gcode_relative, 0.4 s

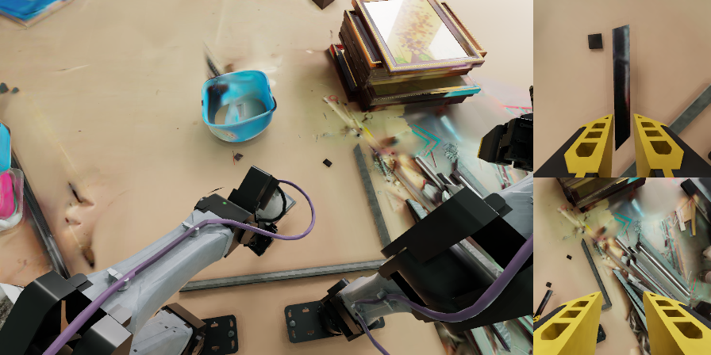R 189 -444 283, 41 -18 -89, -43 -91 -1, 45. L 197 -27 56, 22 -26 -94, -78 -63 0, 20. Camera -18 -7 687, 48 -7 -87, -15 -99 0

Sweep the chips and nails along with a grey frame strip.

T1 G91 G1 X0.0 Y0.0 Z0.0 A0.0 B0.0 C0.0 S44.9
T2 G91 G1 X-23.5 Y-14.1 Z-16.6 A-0.9 B0.3 C-9.6 S0.0
